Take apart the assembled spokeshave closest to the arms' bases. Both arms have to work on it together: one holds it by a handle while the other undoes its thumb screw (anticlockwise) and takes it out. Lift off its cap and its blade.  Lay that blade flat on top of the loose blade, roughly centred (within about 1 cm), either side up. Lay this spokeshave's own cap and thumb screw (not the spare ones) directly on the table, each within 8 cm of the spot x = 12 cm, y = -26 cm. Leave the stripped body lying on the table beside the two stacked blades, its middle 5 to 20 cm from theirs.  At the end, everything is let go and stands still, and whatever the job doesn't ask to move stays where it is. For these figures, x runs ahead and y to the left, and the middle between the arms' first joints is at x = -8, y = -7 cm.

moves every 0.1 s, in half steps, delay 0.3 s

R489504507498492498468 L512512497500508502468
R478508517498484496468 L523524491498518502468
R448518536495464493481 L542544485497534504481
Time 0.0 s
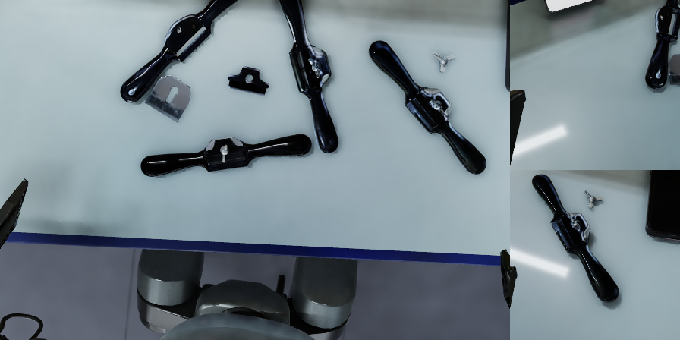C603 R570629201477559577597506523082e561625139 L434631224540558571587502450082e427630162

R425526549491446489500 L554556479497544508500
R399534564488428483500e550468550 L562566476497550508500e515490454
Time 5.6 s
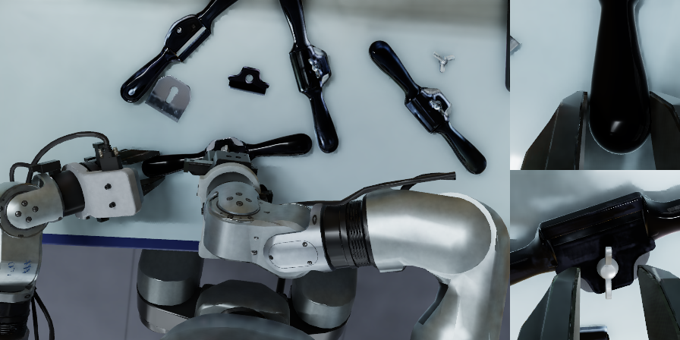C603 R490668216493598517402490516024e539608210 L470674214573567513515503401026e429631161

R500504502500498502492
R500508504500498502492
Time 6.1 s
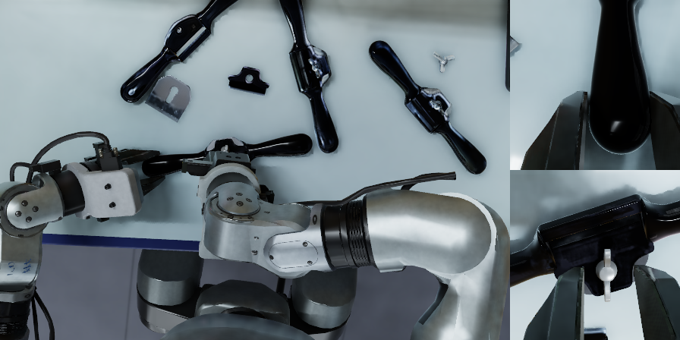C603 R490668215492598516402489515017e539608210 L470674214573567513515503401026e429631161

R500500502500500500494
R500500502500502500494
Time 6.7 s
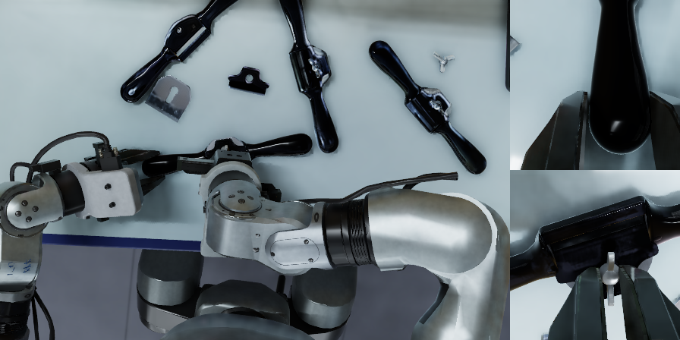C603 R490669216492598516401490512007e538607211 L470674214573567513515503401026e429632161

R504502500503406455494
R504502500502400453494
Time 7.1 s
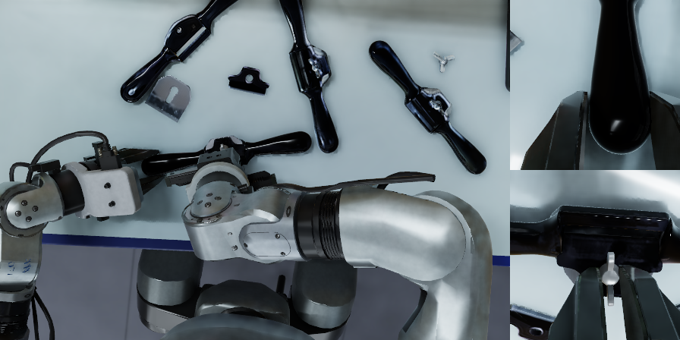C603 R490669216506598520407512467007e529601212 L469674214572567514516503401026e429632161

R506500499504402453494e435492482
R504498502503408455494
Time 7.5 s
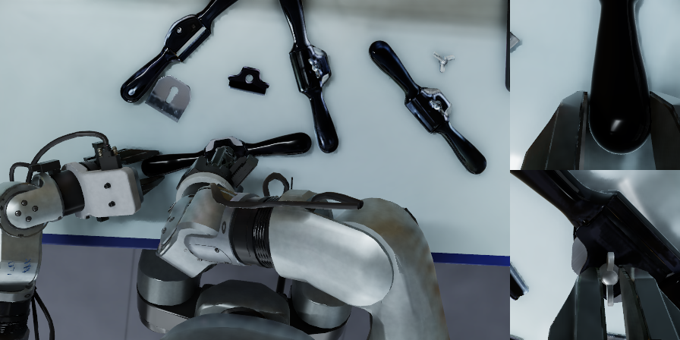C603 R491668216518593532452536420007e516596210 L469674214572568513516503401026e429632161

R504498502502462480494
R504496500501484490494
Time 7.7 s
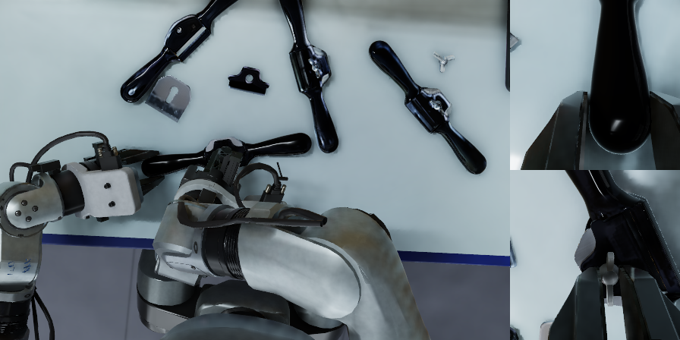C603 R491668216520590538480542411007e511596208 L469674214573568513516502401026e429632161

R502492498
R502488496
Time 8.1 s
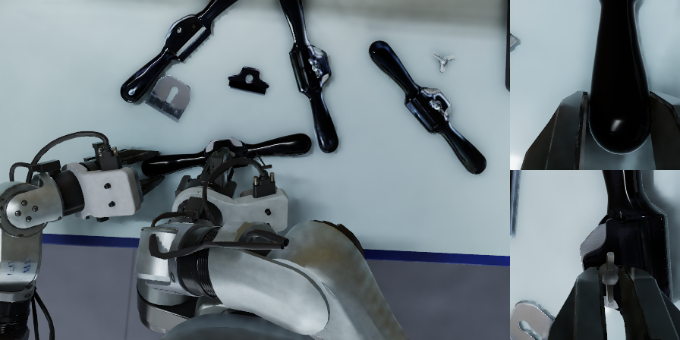C603 R491668216520589542499543410007e508595207 L469674214573568513516502401026e429631161

R504498503
R504498503
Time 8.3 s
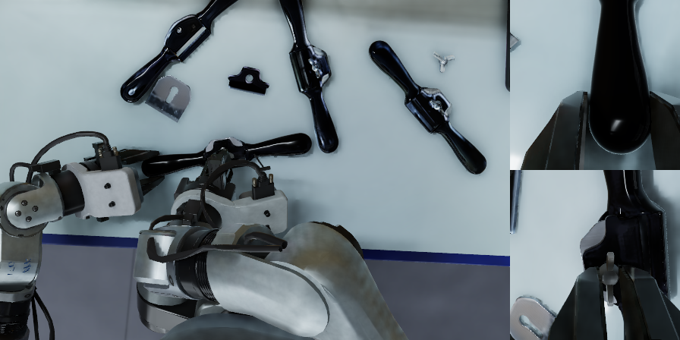C603 R491667215520589542499543410007e508594207 L469674214573568513516503401026e429631161

R504498503
R504498503
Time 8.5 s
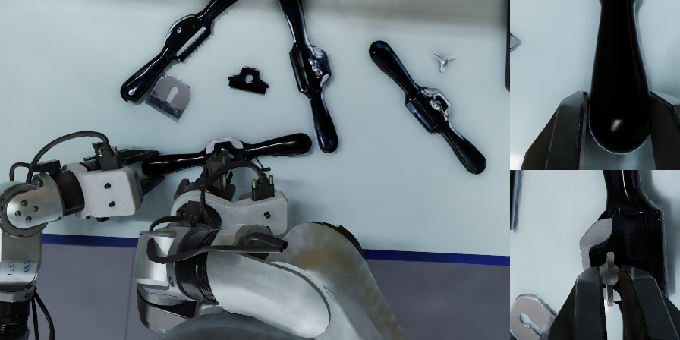C603 R491667215520589542499543410007e508594207 L469674214573568513516503401026e429631161

R502498504
hold
R503488496
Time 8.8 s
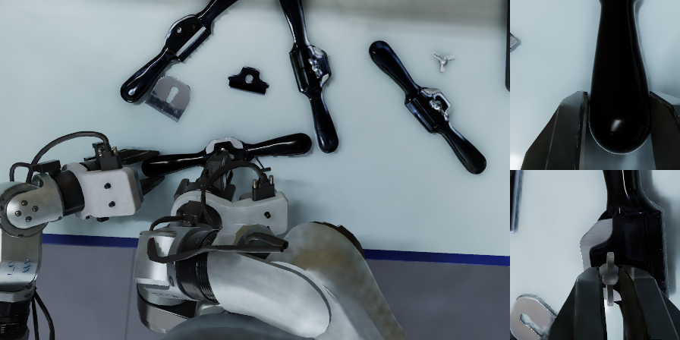C603 R491666215520589542499543410007e508594207 L469674214573568513516503401026e429631161

R507476489500502500494
R537480486488522514494
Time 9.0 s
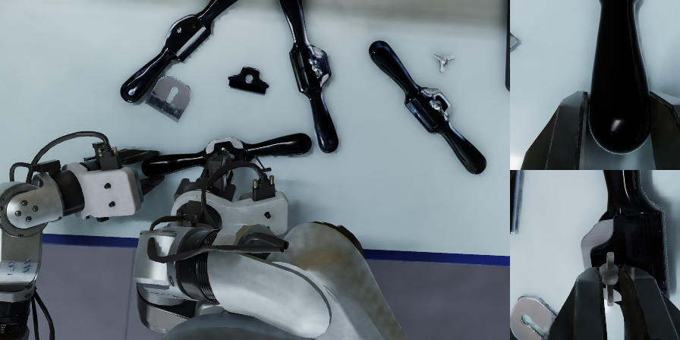C603 R491666215520588542499543410007e508594207 L469674214573568513516503401026e429631161

R562490482477542525494
R590496481468562534494
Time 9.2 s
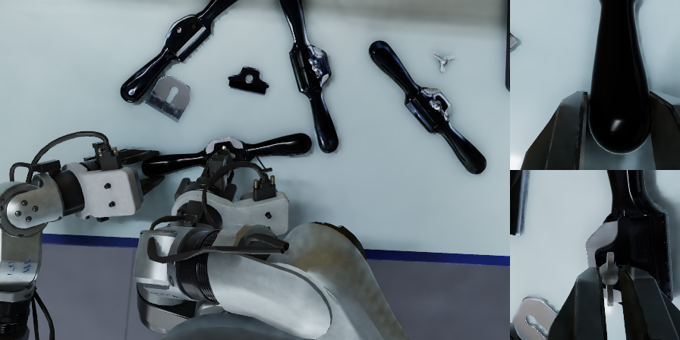C603 R492664215521588543498544410007e509592207 L469674214573568513516503401026e429631161

R595500472462566539494
R600500474461570543494
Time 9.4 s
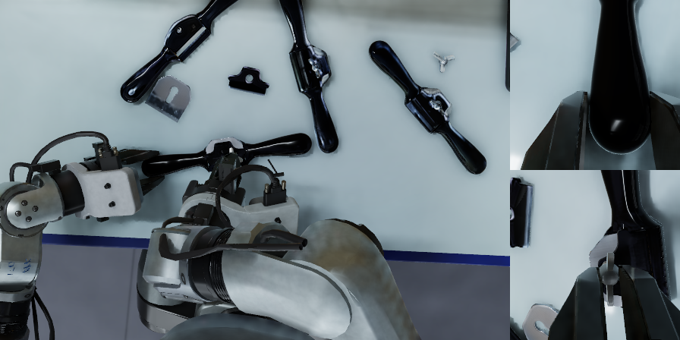C603 R498663216520591535483539409007e517591210 L469674214573568513516503401026e429631161

R598498474463566543494
R594496481465566542494
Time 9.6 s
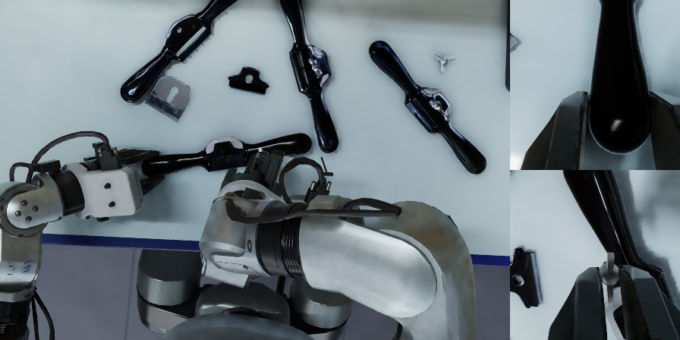C603 R508663214517596521458526413007e533590212 L469674214573568513516503401026e429631161

R595496483465564542494e626510412
R597496484465566542494e600512409
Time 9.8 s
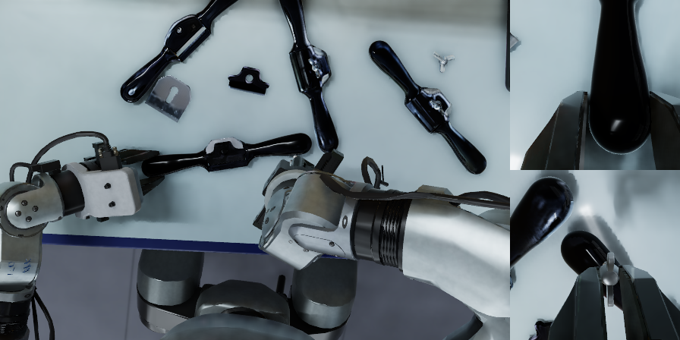C603 R518663212507600506436509424007e548590208 L469674214573568513516503401026e429631161

R602494494465568542494
R600504498470562536494
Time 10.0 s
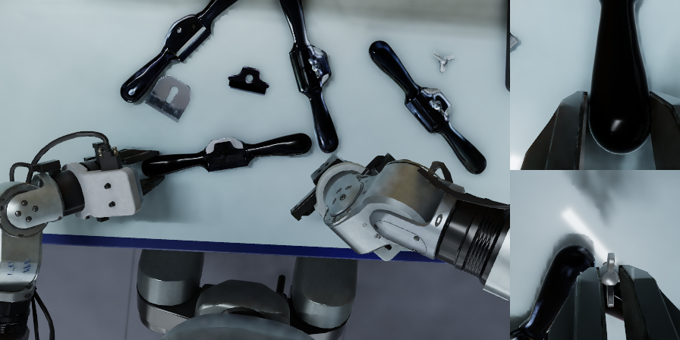C603 R526663210494600494421492440007e561590201 L469674214573568513516503401026e429631161

R602520498474556531494
R588530497479544525494
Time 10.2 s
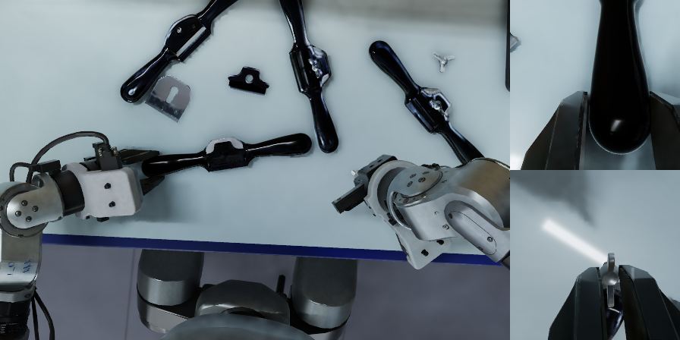C603 R535662208479597486411475461007e568591193 L469674214573568513516503401026e429631161

R580532498484536518494
R552530500491520509494
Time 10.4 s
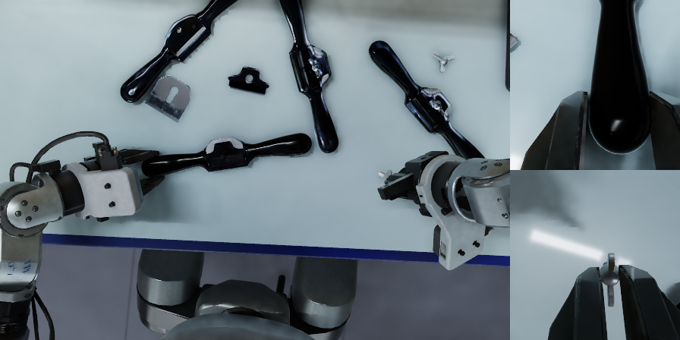C603 R543664208465592482410462480007e571592189 L469674214572568513516503401026e429631161

R530528500496508502494
R512518501500502500525
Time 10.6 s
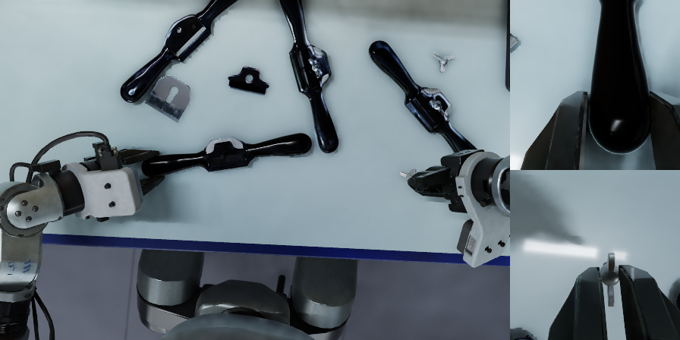C603 R550667208457589482411455493007e572595188 L469674214572568513516503401026e429631161

R506510499500500498525
R504504500500500498518
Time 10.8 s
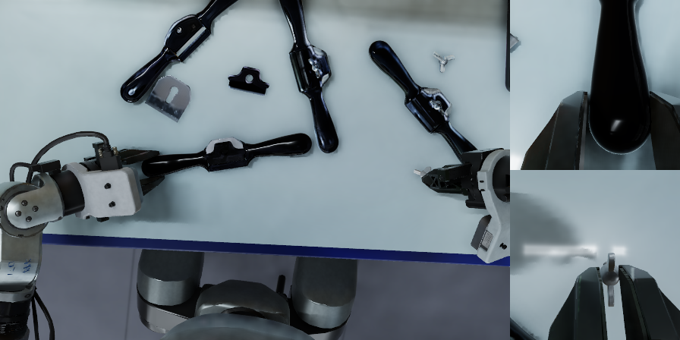C603 R553669208455588482411454497007e572597189 L469674214572568513516503401026e429631161

R504502498
R504502498
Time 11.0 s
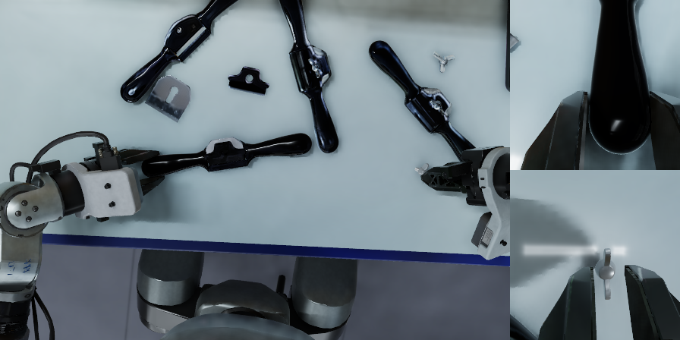C603 R553670208455588482411454497028e572597189 L469674214572568513516503401026e429631161

R504502498
R504502500
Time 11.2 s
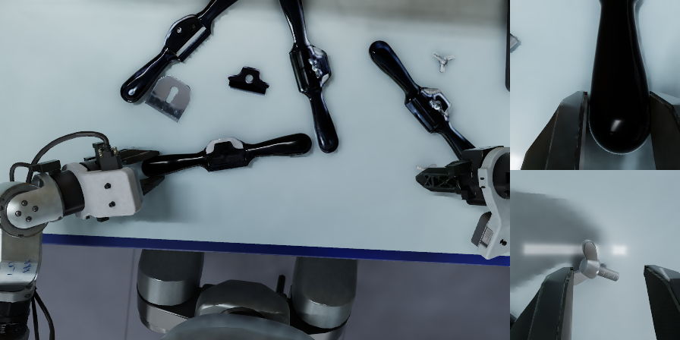C603 R553670208455588482411454496030e572597189 L469674214572568513516503401026e429631161

R504502500
hold
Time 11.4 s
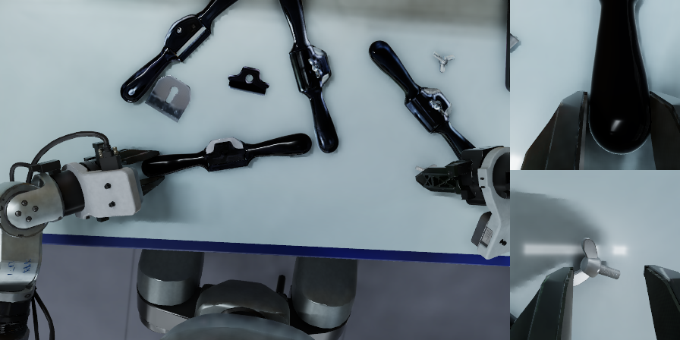C603 R553670208456588482411454496030e572597189 L469674214572568513516503401026e429631161

hold
hold
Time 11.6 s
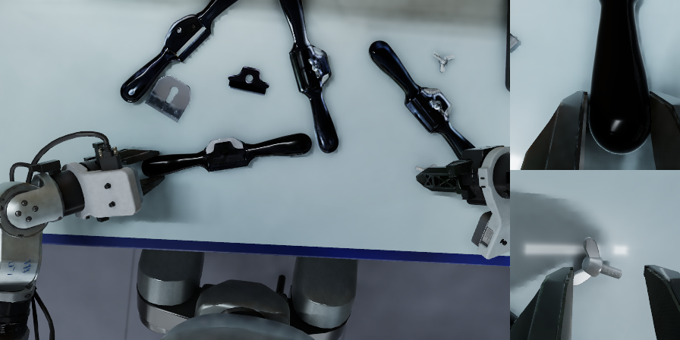C603 R554670208456588482411455497030e572597189 L469674214572568513516503401026e429631161

R494484501502500498500
R488470501503500496500
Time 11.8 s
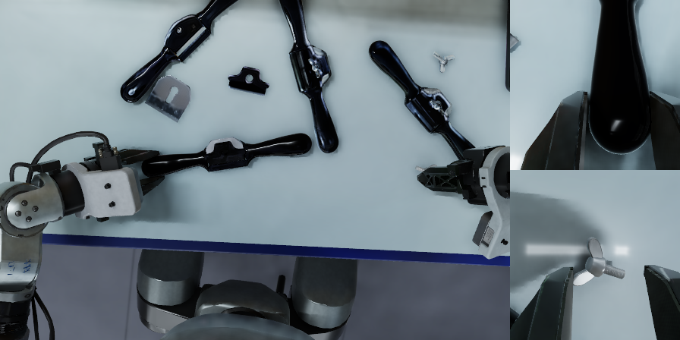C603 R554670208456588482411455497030e572597189 L469674214572568513516503401026e429631161

R455456507509500491500
R419450514512498486500
R375462517516498484500
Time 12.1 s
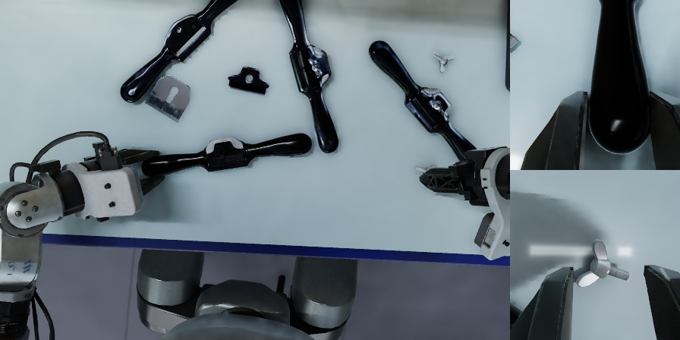C603 R555669208459590482409458497030e572596188 L469674214573568513516503401026e429631161

R349476520520498481500
R335486522520500480500
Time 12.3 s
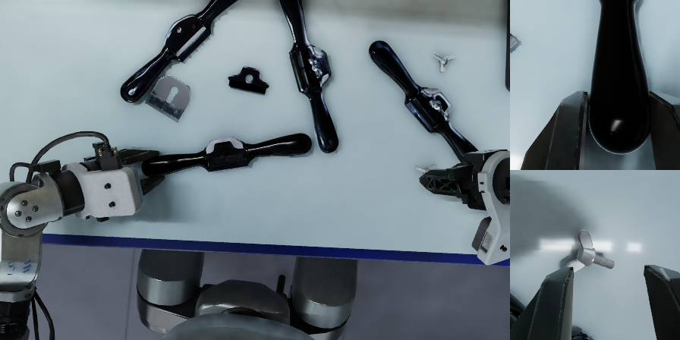C603 R550665209465592486407464495031e572593187 L469674214573568513516503401026e429631161

R335488522521502477500
R341490519519504476500e424550586
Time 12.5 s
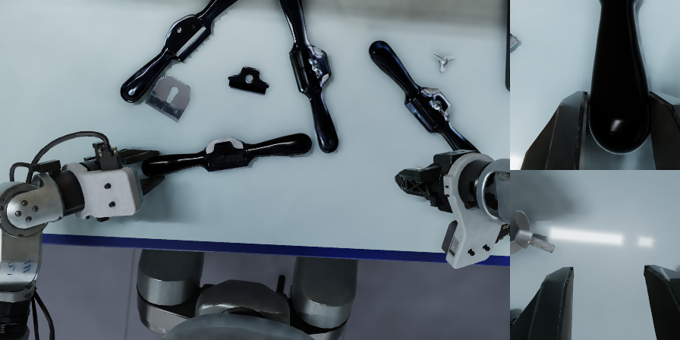C603 R539664210472595491405471491031e571593189 L469674214573568513516503401026e429631161

R347490520521506473500e395556585
R358486525521508475500
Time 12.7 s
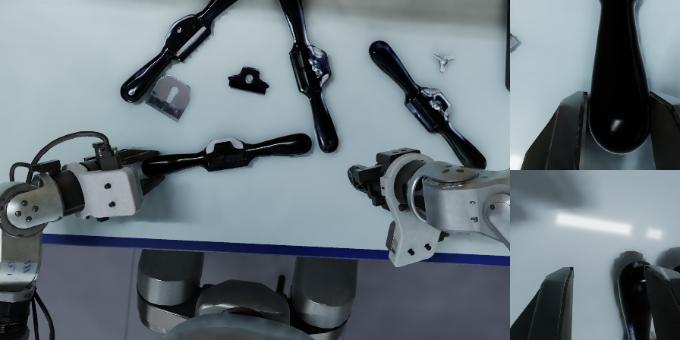C603 R524663213479598497403478487031e567595195 L469674214573568513516503401026e429631161

R372484527521508477500
R411498527516508482500
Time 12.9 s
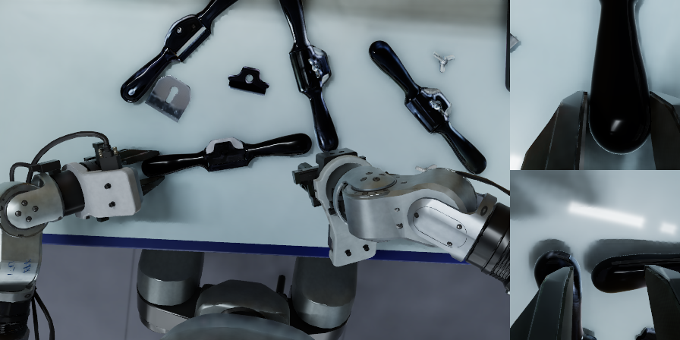C603 R510664213487599502402487485031e558600203 L469674214573568513516503401026e429631161

R438512522511508489500
R474522515505506493500
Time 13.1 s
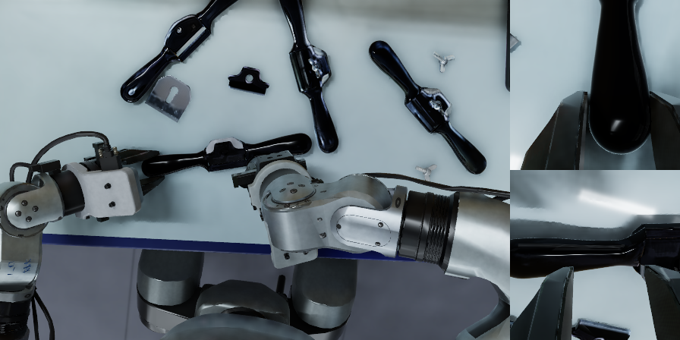C603 R498663215494600508401496484031e547603209 L469674214573568513516503401026e429631161

R487526510
R497516506
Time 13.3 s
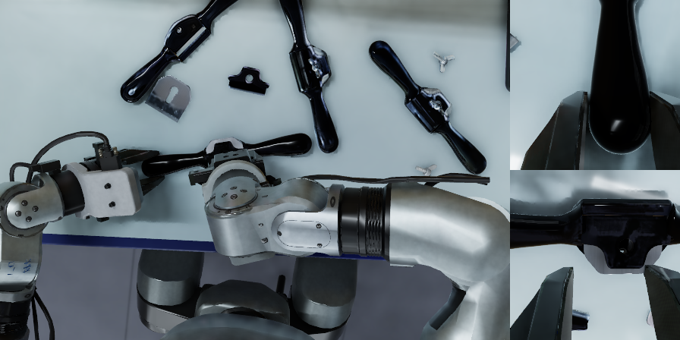C603 R492664216499599511401500485031e539605211 L469674214573568513516503401026e429631161

R494506501
R494496499
